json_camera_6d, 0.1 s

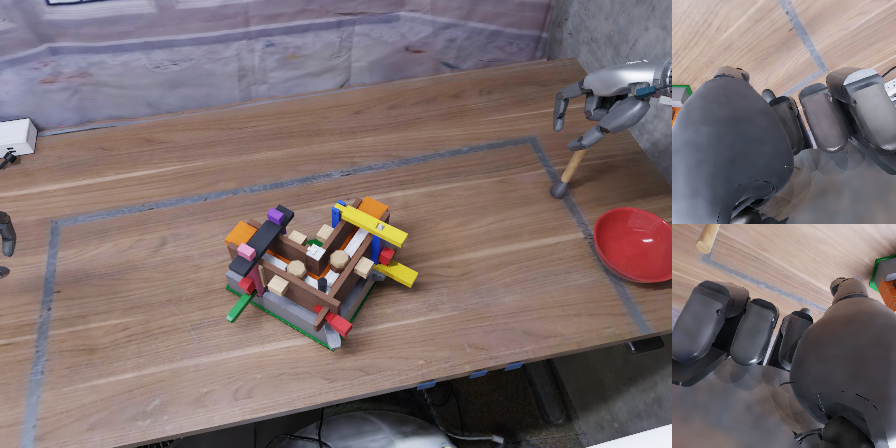R 366 -139 839, -33 63 70, 18 78 -60, 34, tips -33 -136 248, -31 -180 250, -8 -135 151, 11 -139 143, 32 -146 135. L -459 52 738, 19 59 78, -24 -74 62, 23, tips -21 151 239, -20 180 239, 0 141 147, 18 144 139, 35 150 128. Camera 883, 0 -56 -83
{"right": {"position": [0.366, -0.139, 0.839], "rotation": [0.925, 0.072, 0.373, 0.183, 0.776, -0.604], "gripper": 0.034, "thumb": [-0.033, -0.136, 0.248], "index": [-0.031, -0.180, 0.250], "middle": [-0.008, -0.135, 0.151], "ring": [0.011, -0.139, 0.143], "little": [0.032, -0.146, 0.135]}, "left": {"position": [-0.459, 0.052, 0.738], "rotation": [-0.952, 0.305, -0.001, -0.239, -0.744, 0.624], "gripper": 0.023, "thumb": [-0.021, 0.151, 0.239], "index": [-0.020, 0.180, 0.239], "middle": [0.000, 0.141, 0.147], "ring": [0.018, 0.144, 0.139], "little": [0.035, 0.150, 0.128]}}

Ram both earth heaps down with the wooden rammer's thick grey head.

{"done": true}
